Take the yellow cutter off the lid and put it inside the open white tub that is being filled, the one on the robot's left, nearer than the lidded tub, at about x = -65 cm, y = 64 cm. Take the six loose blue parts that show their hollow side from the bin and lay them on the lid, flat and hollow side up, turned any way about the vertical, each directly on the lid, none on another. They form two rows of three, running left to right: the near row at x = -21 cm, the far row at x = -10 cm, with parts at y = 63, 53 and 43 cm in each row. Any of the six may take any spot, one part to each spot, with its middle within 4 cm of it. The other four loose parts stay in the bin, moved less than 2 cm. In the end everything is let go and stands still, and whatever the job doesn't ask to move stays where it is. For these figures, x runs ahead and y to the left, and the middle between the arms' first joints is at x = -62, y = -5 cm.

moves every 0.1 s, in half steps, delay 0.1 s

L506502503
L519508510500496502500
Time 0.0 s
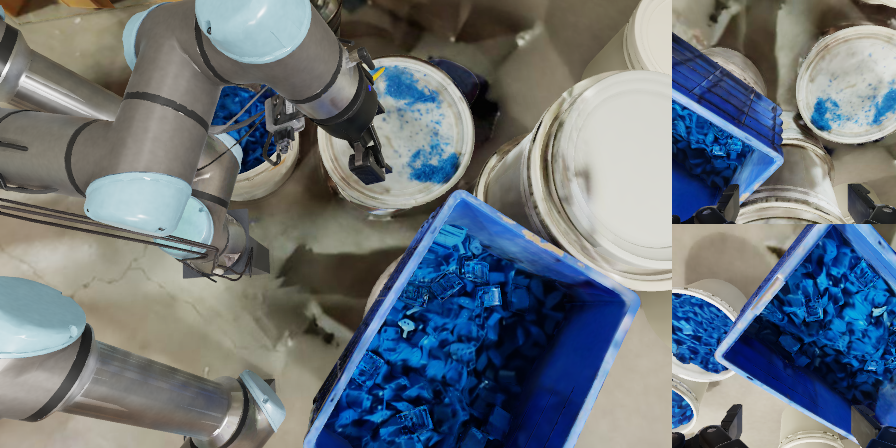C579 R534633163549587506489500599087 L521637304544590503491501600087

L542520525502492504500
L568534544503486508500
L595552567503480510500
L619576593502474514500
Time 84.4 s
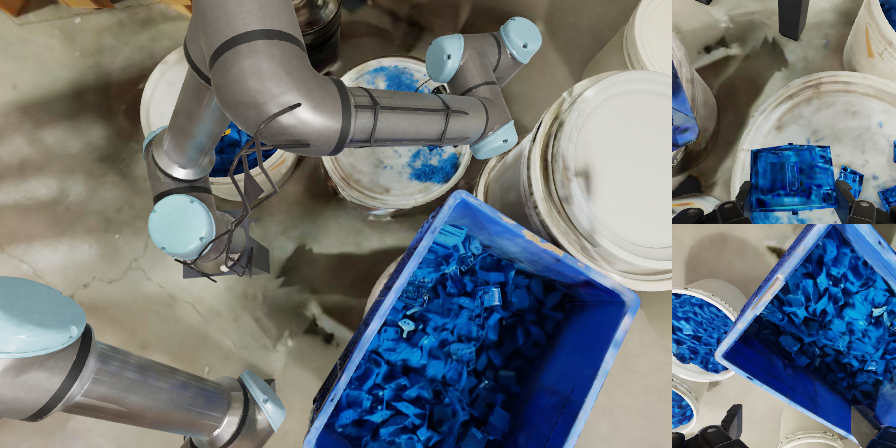C579 R534633163549587506489500599087 L561733353475596485444499583068

L365730630497434508490
L391674595497450508490
L356704601497440508490
L386652572497454506490
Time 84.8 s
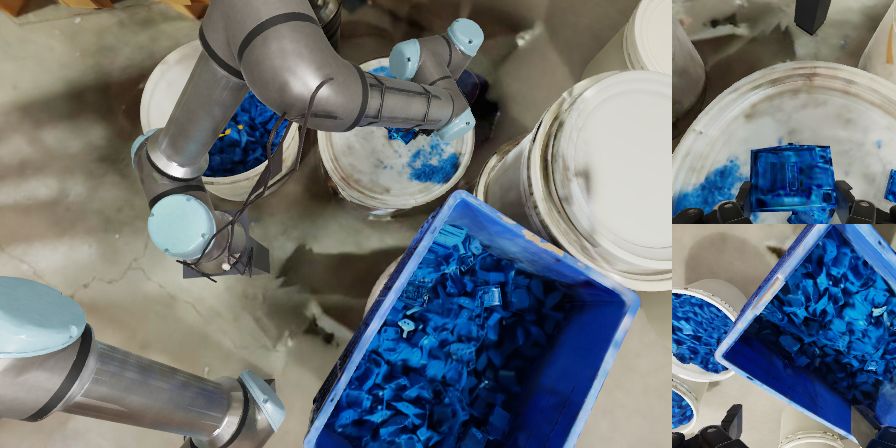C579 R534633163549587506489500599087 L548758367477595478426498567068

L364668572497448508490
L361660561495450508490
L376638547495456506490
L406600530498468504490
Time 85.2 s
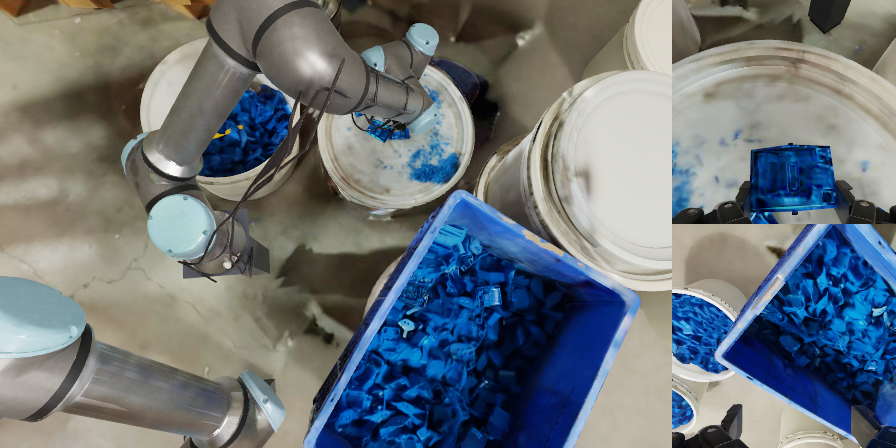C579 R534633163549587506489500599087 L532777376480594472413496550068

L440564516498480504490
L465536506500490502490
L482520502
L490510499
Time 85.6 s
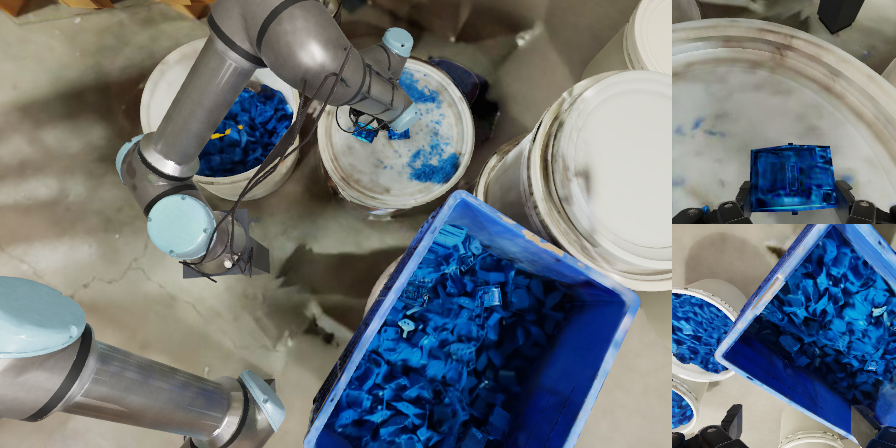C579 R534633163549587506489500599087 L525784378481594470410496543068

L494506499
L496504500
hold
hold
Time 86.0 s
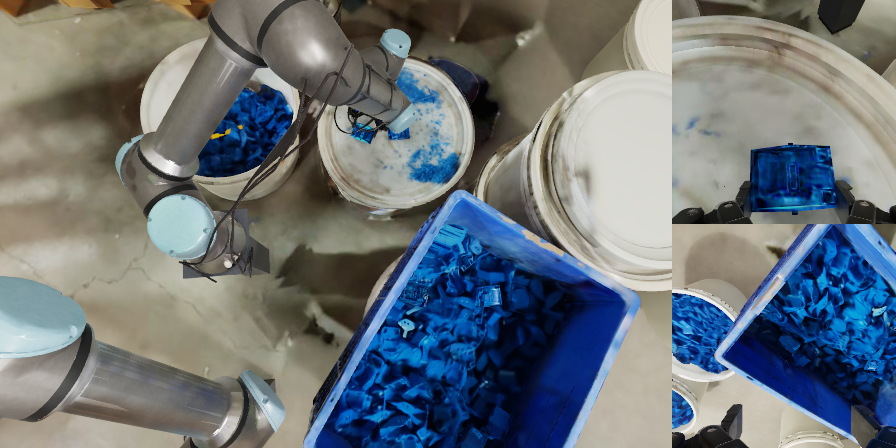C579 R534633163549587506489500599087 L525785378481594470410495542068

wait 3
L502508500
L502518500
L502520500
L502522500
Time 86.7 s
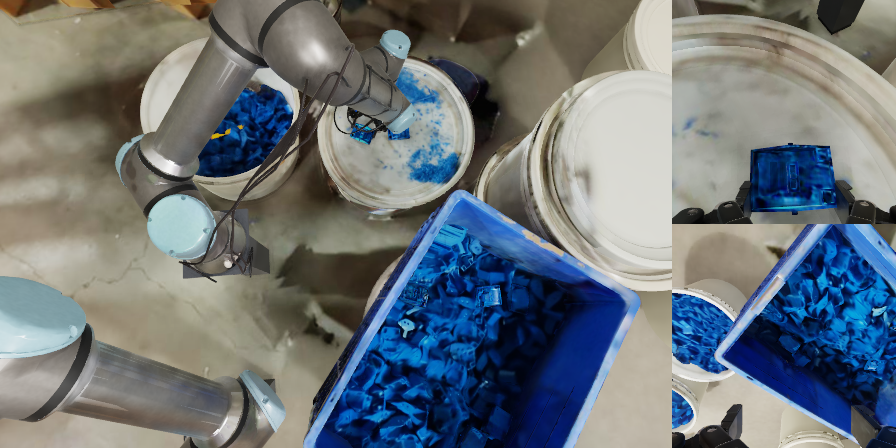C579 R534633163549587506489500599087 L524786378481594470410495543068

L502516500500500500516
L502510500500500500516
L502504500500500500516
L502502500500500500516
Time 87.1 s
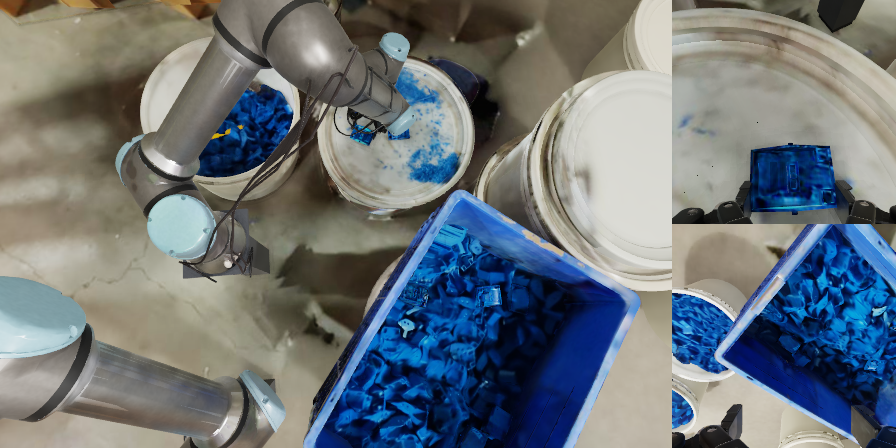C579 R534633163549587506489500599087 L524788378481594470410495543068

L502500500500500500516
hold
hold
hold
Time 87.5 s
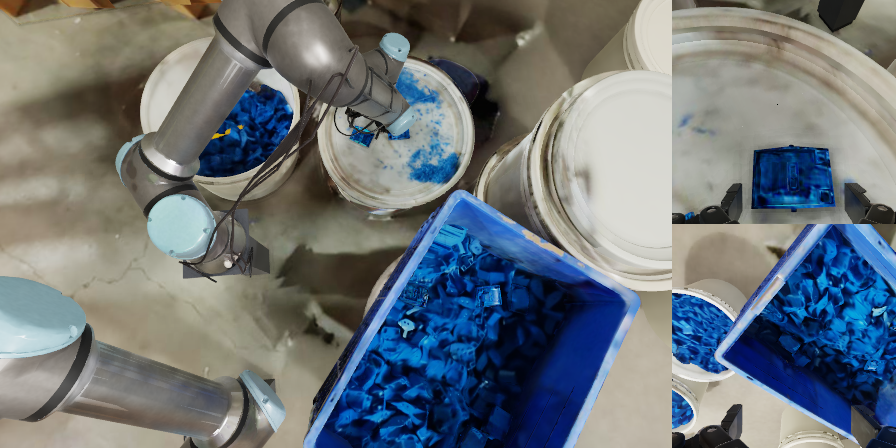C579 R534633163549587506489500599087 L524788378481593470410495543084

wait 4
L504478502
L508458505
L515412492500508498483
L522372478502516496483
L525346452505528494483
L523332432505536492490
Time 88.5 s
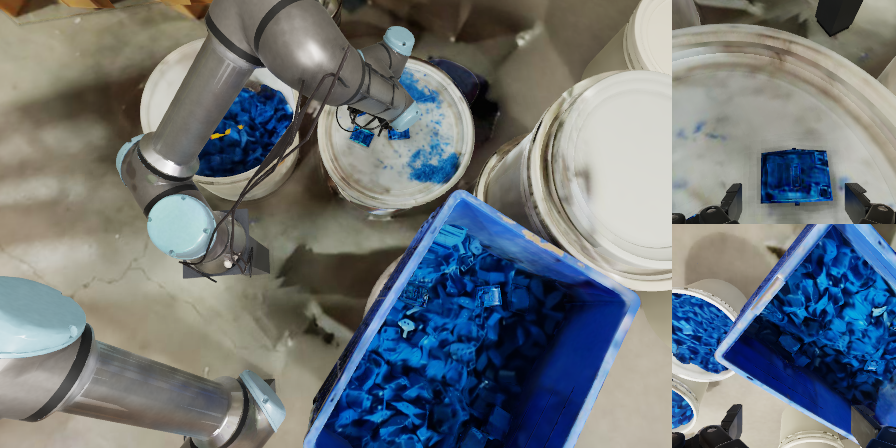C579 R534633163549587506489500599087 L527777376480594471411495546074

L516368441505530494494
L514370427505534492500
L513370417505536492500
L515362399507540493500
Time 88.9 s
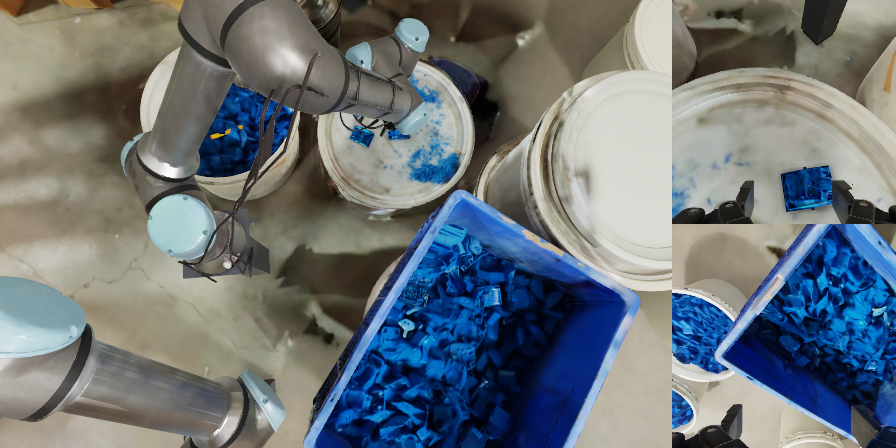C579 R534633163549587506489500599087 L529760368479595476419497558067

L516354385507542493500
L512386409507534495500
L512388403507534495500
L511388395505536494500
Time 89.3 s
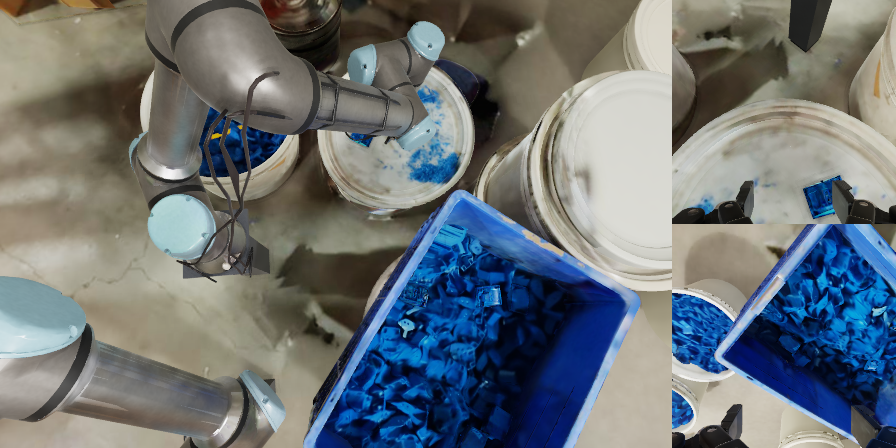C579 R534633163549587506489500599087 L531744356478596482429497570067

L517380381507540493500
L520372367507544493500
L515400395505534494500
L520398391505534494500
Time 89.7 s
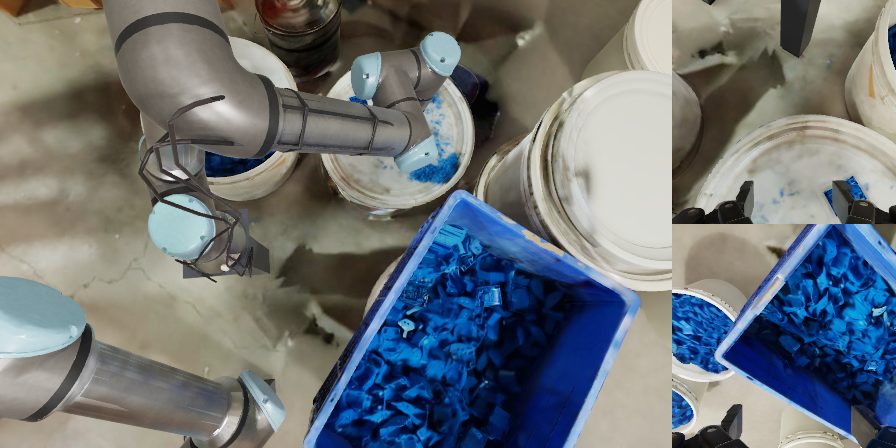C579 R534633163549587506489500599087 L533730342478597488441497581067

L522396388505536492500
L530388374507540493500
L535380365507544493500
L527406394505534494500
